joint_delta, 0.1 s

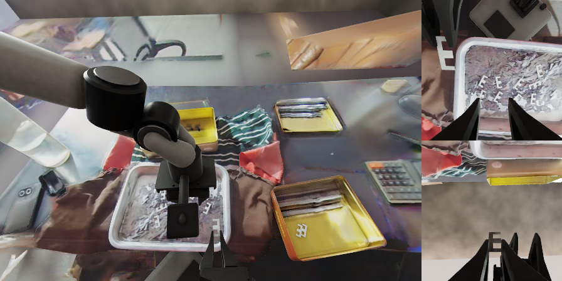R joints -73 42 -131 -119 -131 34 -44, 308 19 218, 65 65 -40, -70 71 1, 12. L joints -64 69 -79 -130 -7 5 -68, 323 103 231, -20 -19 -96, -72 69 2, 29. Torso joints 720. Base. Camera 280 -4 590, 42 41 -81, 67 -74 -3

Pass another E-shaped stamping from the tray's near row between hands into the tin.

R473528509505569494571491 L500529473485474500520501 B500500500
